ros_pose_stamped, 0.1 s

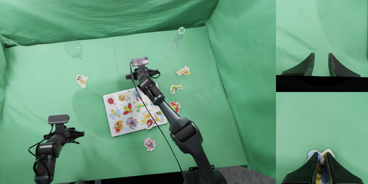R 561 -48 28, 56 5 -83, 9 -100 0, 11. L 279 301 123, 24 1 -97, -1 -100 -1, 28. Camera 251 -7 1037, 19 -2 -98, -10 -100 0
right_pose: {position: {x: 0.5614, y: -0.0485, z: 0.0276}, orientation: {x: -0.955, y: -0.042, z: -0.294, w: 0.013}}
right_gripper: {position: 0.0111}
left_pose: {position: {x: 0.2786, y: 0.3010, z: 0.1227}, orientation: {x: -0.992, y: 0.006, z: -0.122, w: 0.003}}
left_gripper: {position: 0.0281}

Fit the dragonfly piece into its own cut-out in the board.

right_pose: {position: {x: 0.5278, y: -0.0215, z: 0.0629}, orientation: {x: -0.949, y: -0.134, z: -0.281, w: 0.043}}
right_gripper: {position: 0.0000}
left_pose: {position: {x: 0.2783, y: 0.3009, z: 0.1228}, orientation: {x: -0.992, y: 0.006, z: -0.122, w: 0.004}}
left_gripper: {position: 0.0284}
